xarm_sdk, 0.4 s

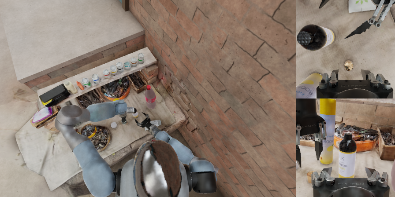R 474 79 88, 73 58 -35, 64 -76 7, 79. L 440 188 74, 0 0 -100, -100 0 0, 52. Camera 15 27 1350, 44 -3 -90, -5 -100 1
right.set_servo_cartesian([474.4, 78.7, 88.1, 168.4, -69.3, 50.7])
right.set_gripper_position(650)
left.set_servo_cartesian([439.8, 188.3, 73.9, 179.8, 0.2, -90.3])
left.set_gripper_position(426)

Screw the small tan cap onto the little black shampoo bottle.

right.set_servo_cartesian([481.3, 85.3, 84.0, 169.6, -69.1, 49.7])
right.set_gripper_position(657)
left.set_servo_cartesian([443.0, 190.0, 65.1, 180.3, 0.3, -90.3])
left.set_gripper_position(437)
